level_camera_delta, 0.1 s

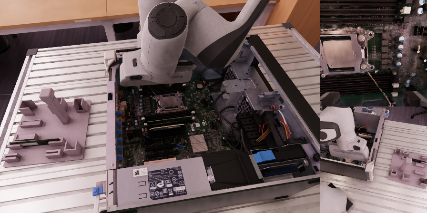R -23 455 418, -12 94 33, -99 -7 -15, 73. Camera 510, -1 81 59, 100 1 0

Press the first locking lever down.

R502498499500501499496
